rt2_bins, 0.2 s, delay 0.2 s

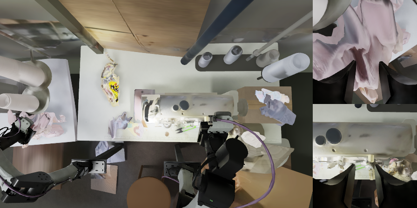R 274 -336 407, 77 0 -63, 1 -100 0, 34. L 223 520 165, 45 -17 -88, -61 -78 -16, 39. Camera 299 -195 1068, 7 7 -100, 1 -100 -7

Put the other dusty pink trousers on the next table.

0 126 144 129 127 128 136 154 129 129 125 128 129 128 255
